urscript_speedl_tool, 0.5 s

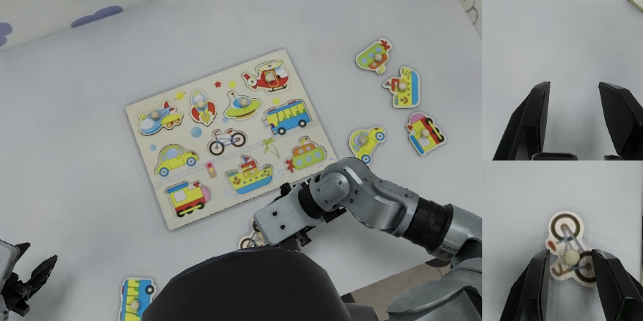R 37 690 56, -59 73 -34, -49 2 87, 31. L -287 630 20, 27 74 61, 91 0 -41, 39. Camera 712, 0 97 24, 100 0 0

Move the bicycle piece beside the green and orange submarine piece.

speedl(in_tool([-0.003, 0.001, 0.004, -0.01, 0.00, -0.01]), a=5) # right
rq_move(255) # right
speedl(in_tool([0.000, 0.000, 0.000, 0.00, 0.00, 0.00]), a=5) # left
rq_move(132) # left
